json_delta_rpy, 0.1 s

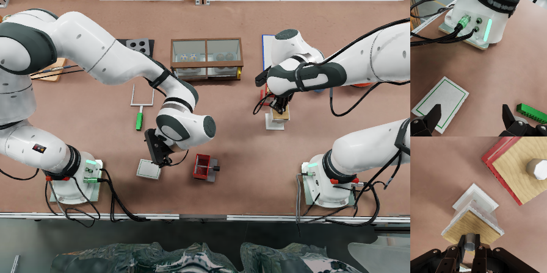R 233 -337 125, -25 -21 -94, 68 -73 -1, 19. L 51 208 106, -1 70 -72, 90 32 29, 89. Camera -234 -27 1034, 36 1 -93, 1 -100 -1

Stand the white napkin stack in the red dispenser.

{"right": {"grip": 0.00}, "left": {"position": {"x": -8.3, "y": -0.5, "z": -2.2}, "rotation": {"roll": 0.3, "pitch": 2.5, "yaw": -4.3}}}
